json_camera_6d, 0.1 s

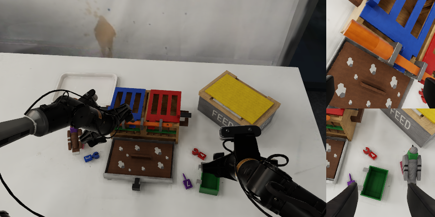R 164 123 683, -4 -1 100, 100 -4 4, 54. L -138 59 831, 31 24 92, 81 -57 -12, 99. Camera 821, 0 -64 -77
{"right": {"position": [0.164, 0.123, 0.683], "rotation": [-0.044, -0.999, -0.015, 0.998, -0.044, 0.041], "gripper": 0.054}, "left": {"position": [-0.138, 0.059, 0.831], "rotation": [-0.492, -0.787, 0.371, 0.815, -0.567, -0.123], "gripper": 0.099}}

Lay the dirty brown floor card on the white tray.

{"right": {"position": [0.164, 0.121, 0.684], "rotation": [-0.047, -0.999, -0.021, 0.998, -0.048, 0.045], "gripper": 0.056}, "left": {"position": [-0.119, 0.086, 0.829], "rotation": [-0.328, -0.883, 0.336, 0.917, -0.383, -0.110], "gripper": 0.100}}
